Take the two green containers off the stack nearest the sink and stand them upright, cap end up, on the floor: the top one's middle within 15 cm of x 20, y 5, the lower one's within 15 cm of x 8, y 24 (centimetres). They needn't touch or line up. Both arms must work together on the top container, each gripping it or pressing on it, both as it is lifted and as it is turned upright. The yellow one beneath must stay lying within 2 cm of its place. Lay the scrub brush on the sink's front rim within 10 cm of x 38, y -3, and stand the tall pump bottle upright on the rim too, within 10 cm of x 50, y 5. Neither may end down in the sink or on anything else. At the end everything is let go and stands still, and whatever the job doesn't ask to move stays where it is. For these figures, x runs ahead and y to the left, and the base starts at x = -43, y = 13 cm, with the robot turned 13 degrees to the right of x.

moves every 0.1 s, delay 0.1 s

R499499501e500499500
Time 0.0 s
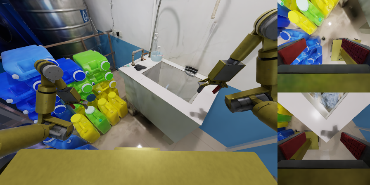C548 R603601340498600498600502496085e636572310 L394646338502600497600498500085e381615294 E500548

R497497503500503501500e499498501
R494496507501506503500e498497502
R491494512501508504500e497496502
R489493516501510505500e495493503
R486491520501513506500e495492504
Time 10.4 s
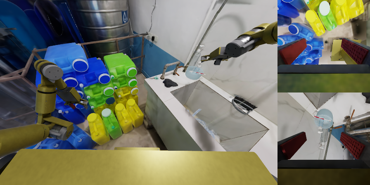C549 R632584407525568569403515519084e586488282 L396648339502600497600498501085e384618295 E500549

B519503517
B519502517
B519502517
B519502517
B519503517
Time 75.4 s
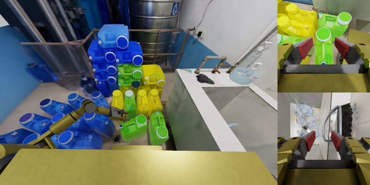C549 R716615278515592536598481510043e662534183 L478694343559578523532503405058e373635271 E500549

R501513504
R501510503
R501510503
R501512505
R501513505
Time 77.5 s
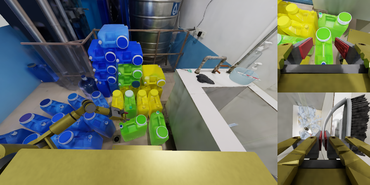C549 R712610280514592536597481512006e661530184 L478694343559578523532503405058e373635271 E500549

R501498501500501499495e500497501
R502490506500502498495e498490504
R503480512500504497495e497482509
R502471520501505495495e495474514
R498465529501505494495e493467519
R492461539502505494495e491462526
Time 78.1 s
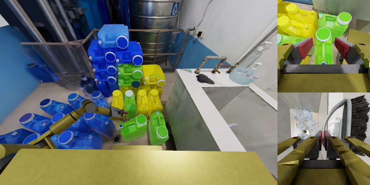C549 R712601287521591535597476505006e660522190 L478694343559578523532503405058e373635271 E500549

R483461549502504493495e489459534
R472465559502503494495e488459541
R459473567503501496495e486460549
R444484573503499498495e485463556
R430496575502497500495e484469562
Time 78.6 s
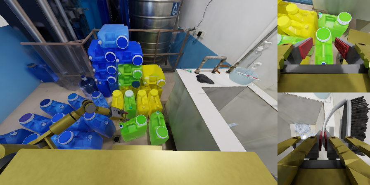C549 R698582319532586539594467495006e654502211 L478694343559578523532503405058e373635271 E500549

R417512573500496503495e483475569
R407526566499495506495e482483571
R400537555498495508495e481491569
R397545542497495510495e482499567
R398547530496496511495e482505561
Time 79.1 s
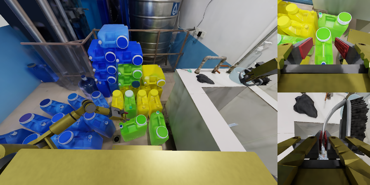C549 R651592354521588542597477501006e645492246 L478694343559578523532503405058e373635271 E500549

R404548517494497512495e483509557
R414544507494497511495e486512548
R431537500495498509495e488512538
R448525498496498507495e491510526
R470514497497499504495e495506515
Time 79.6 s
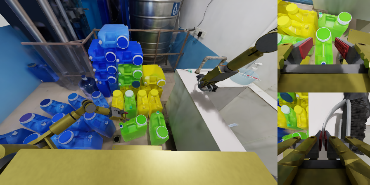C549 R606614361501594535600497506006e637496271 L478694343559578523532503405058e373635271 E500549

R489506498e498503506
R498501500
hold
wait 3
R500505500
R500509500
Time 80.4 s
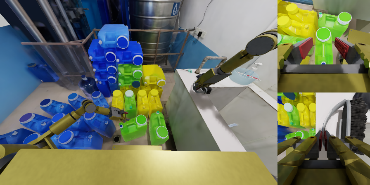C549 R600617361498594533600499506006e636497275 L478694343559578523532503405058e373635271 E500549

R500509499
R500509499
R500505500500500500532
R501501500500500500532
R500500500500500500527
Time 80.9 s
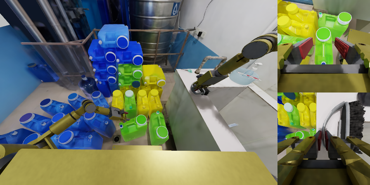C549 R600620361498594534600500506009e636498276 L478694343559578523532503405058e373635271 E500549

R500500500500500500509
hold
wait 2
R501485495
R501469490501500500500
R504460496508501500500
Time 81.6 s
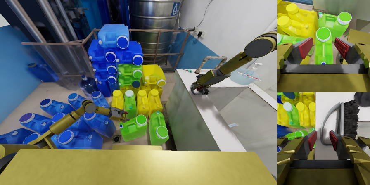C549 R601618360499594533600499506036e636497275 L478694343559578523532503405058e373635271 E500549

R507456502515502501500
R509454505517502501500
R509456505517501500500
R509458505516501500500
R509457504516502501500
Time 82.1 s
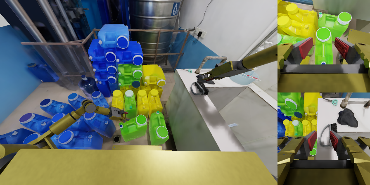C549 R604593361499582558600499504036e639490251 L478694343559578523532503405058e373635271 E500549

R508461504515502501505
R508463504514501500505
R505480502508501500500
R501494500
hold
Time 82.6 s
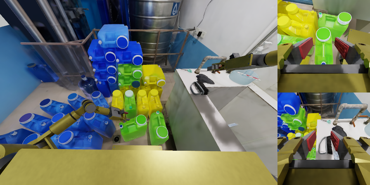C549 R607577363499567574600500501040e639487235 L478694343559578523532503405058e373635271 E500549

hold
hold
R502498505501500501500e502501502
R508490520504501503500e505503507
R517481537508504505500e509505514
R529474552512505507500e513508520
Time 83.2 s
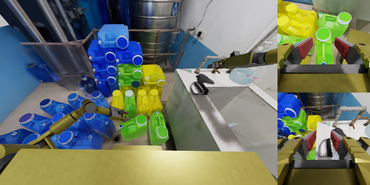C549 R609574368499564577600503499040e640488238 L478694343559578523532503405058e373635271 E500549

R542470561514506508500e516512524
R559470564515508507500e519515527
R573473563516508506500e520519529
R587478558516508504500e521522529
R598487548515508501500e522525528
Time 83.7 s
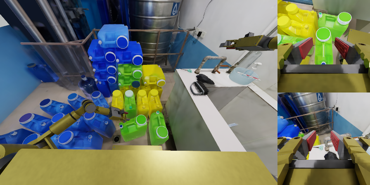C549 R639557402503538592598517490040e649496251 L478694343559578523532503405058e373635271 E500549

R604496535512508499500e522527525
R603505521510507496500e521528522
R599512508507505493500e522530516
R591520497504503493500e519528513
R579523490501502491500e516525511
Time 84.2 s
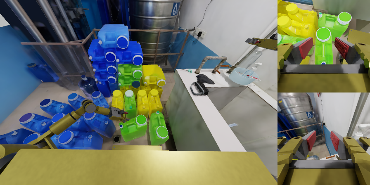C549 R692556416514518597598514483040e660510262 L478694343559578523532503405058e373635271 E500549

R564524486498502492500e513522507
R551523485497501493500e511518504
R535518487498500495500e507513503
R520511491498500497500e504507502
R508504496e502503500
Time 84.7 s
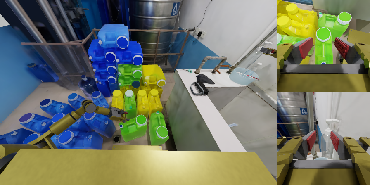C549 R720566409518517597598501482040e666519265 L478694343559578523532503405058e373635271 E500549

hold
hold
hold
hold
R502501506502500500500
R505501511503501500500
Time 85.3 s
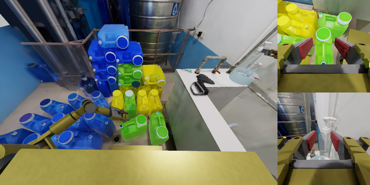C549 R722567409518518597598499482040e667521266 L478694343559578523532503405058e373635271 E500549

R506502512503502499500
R504502513504501499500
R504503510503501500500
R504503510502501500500
R504501512502501500500
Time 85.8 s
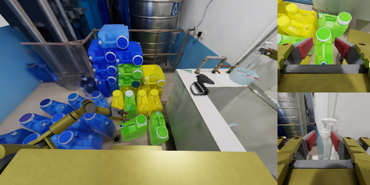C549 R725568415520512597598499479040e668528270 L478694343559578523532503405058e373635271 E500549

R505502513502501499500
R503503513502500499500
R503503512502500499500
R503503513
R502504513
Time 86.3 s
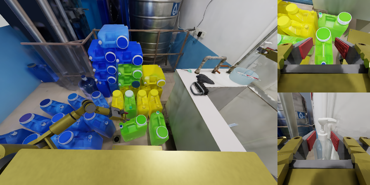C549 R728569421522508597598499478040e667535277 L478694343559578523532503405058e373635271 E500548

R501505513501500500500
R501504510
R500503504500500500473
R500501501500500500473
R500500500500500500481
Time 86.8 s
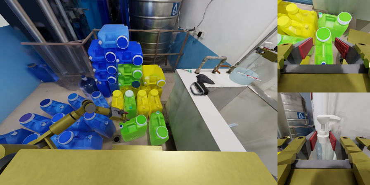C549 R728570426522507597598499478030e665540283 L478694343559578523532503405058e373635271 E500548

R500500500500500500485
R500500500500500500485
R500500500500500499485
R498491499504498499490
R496482497507497499490
R496472494510497499490
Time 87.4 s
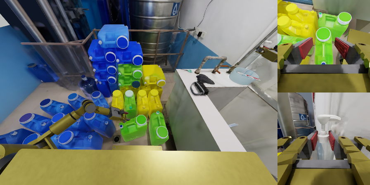C549 R726567427520503598598499480029e665540282 L478694343559578523532503405058e373635271 E500548

R495464492512496498490
R498462487510497498490
R500462483507498499490
R500463480505498500490
R499464479504499499490
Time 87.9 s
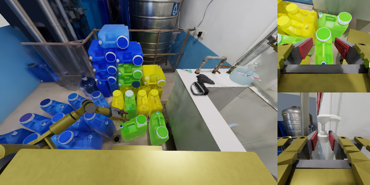C549 R725548420514485598599500486029e669539275 L478694343559578523532503405058e373635271 E500548

R499466476503500499490
R498464473
R498466472502501500490
R498466472
R496467473
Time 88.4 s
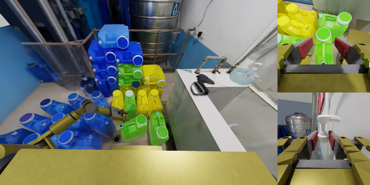C549 R724532408514481597599500486029e673529260 L478694343559578523532503405058e373635271 E500549

R497469475502501500490
R498481486
R499495497
R500500500
hold
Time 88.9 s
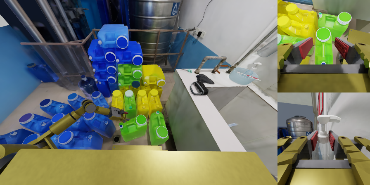C549 R723521399515479597599500485029e674524248 L478694343559578523532503405058e373635271 E500549

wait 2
R501499498e500499497
R501498495500503503490e502500490
R497500492500506506490e504503480
R487501490498505508490e506507473
R473506490495503509490e507511470
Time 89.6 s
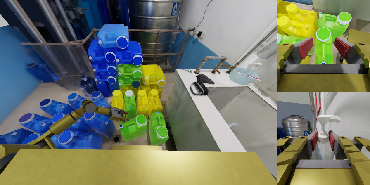C549 R722523396522483596598505479029e675525242 L478694343559578523532503405058e372635271 E500549

R455507490494500508490e507514470
R443510490492496506490e506516474
R436510490492492502490e507516478 Le501497498
R441506490494491501490e507514483 Le501494498
R463504493496495501490e503508490 L500496499
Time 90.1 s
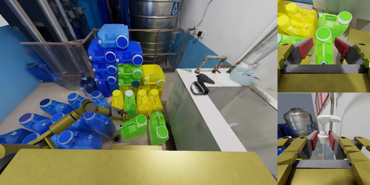C549 R698525387519499598597512481029e678528225 L479691342559578522531503405058e373631271 E500549

R486499497e501503497
R497498499
hold
hold
hold
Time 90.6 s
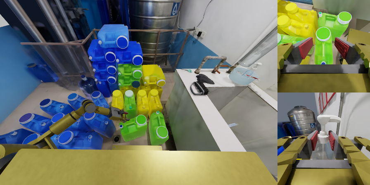C549 R689529390515501599598512485029e678534227 L478694343559578523532503405058e372635271 E500549

hold
R494499502500499499490e499497501
R476499507500495498490e497489505
R454501512500491496490e493479509
R435504516500488496490e488469515
R421509518499486495490e484463522
R413517517498486495490e479460529
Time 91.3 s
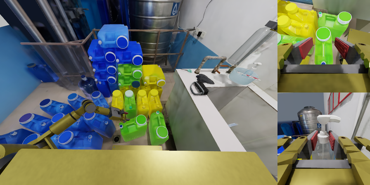C549 R666528396500499600600507500029e674525233 L478694343559578523532503405058e373635271 E500549

R412524516498486497490e474459536
R417530514499489498490e469462542
R426538512498492500490e466467547
R437543510497494500490e463473549
R449544508497497498490e462479548
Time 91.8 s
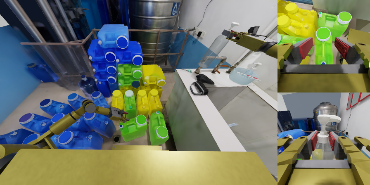C549 R623542403479500598598504521029e659506253 L478694343559578523532503405058e373635271 E500549

R462545507496500497490e462486546
R472541504497501497490e465492540
R481535503498502497490e470497534
R489528501498502498490e478500525
R494516500499502498490e487500514
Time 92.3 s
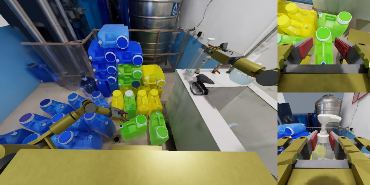C549 R607562406480505598598501520029e643500274 L478694343559578523532503405058e373635271 E500549

R497507500e495500505
hold
hold
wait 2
R500504500
R500508500
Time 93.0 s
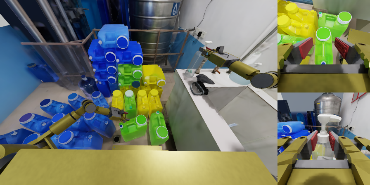C549 R607565406482506598598499518029e640500277 L478694343559578523532503405058e373635271 E500549

R501509500
R501508500
R500504500500500500530
R500501500500500500530
R500500500500500500526
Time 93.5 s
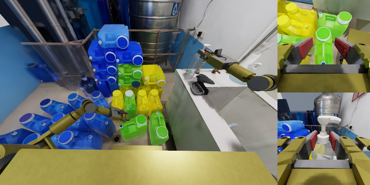C549 R607569406482506598598499518041e640502279 L478694343559578523532503405058e373635271 E500549

R500500500500500500508
hold
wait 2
R502493490
R504486479
R505478473
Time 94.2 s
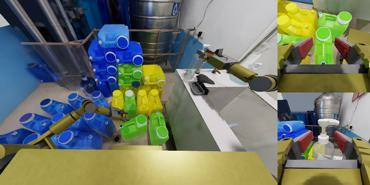C549 R607567403482506598598500518058e640501276 L478694343559578523532503405058e373635271 E500549

R506474470
R506470471
R505468470
R504473475
R504479482
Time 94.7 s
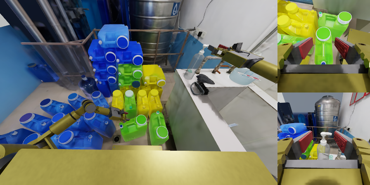C549 R610554388482506598598499518058e643492256 L478694343559578523532503405058e373635271 E500549

R502488491
R501496498
hold
hold
hold
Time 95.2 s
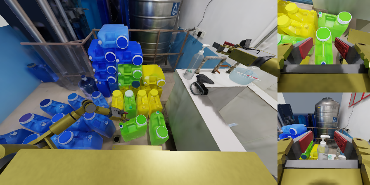C549 R611550384482505598598499518058e643490248 L478694343559578523532503405058e373635271 E500549

hold
hold
hold
hold
hold
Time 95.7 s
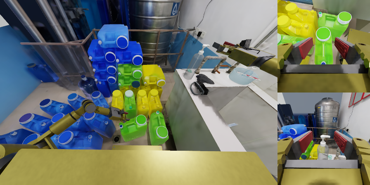C549 R611550384482505598598499518058e643490248 L478694343559578523532503405058e373635271 E500549

hold
hold
hold
hold
hold
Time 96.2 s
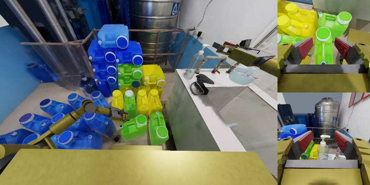C549 R611550384482505598598499518058e643490248 L478694343559578523532503405058e373635271 E500549

done
